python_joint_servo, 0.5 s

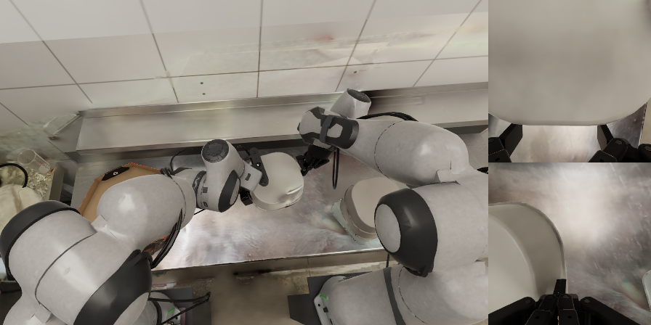R joints 3 4 -1 -140 23 129 -25, 420 -236 246, -22 30 -93, 12 -94 -33, 0. L joints -43 6 2 -144 -23 160 58, 380 -25 231, 4 -22 -97, -98 -20 0, 85. Camera 28 1 1213, 42 -3 -91, -8 -100 -1
right.servo_j([0.052, 0.072, -0.025, -2.440, 0.402, 2.248, -0.436])
right.gripper.move(0.000)
left.servo_j([-0.744, 0.112, 0.034, -2.522, -0.407, 2.785, 1.006])
left.gripper.move(0.085)

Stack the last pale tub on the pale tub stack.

right.servo_j([0.017, -0.033, -0.055, -2.515, 0.410, 2.176, -0.504])
left.servo_j([-0.836, 0.142, -0.003, -2.376, -0.311, 2.720, 0.791])
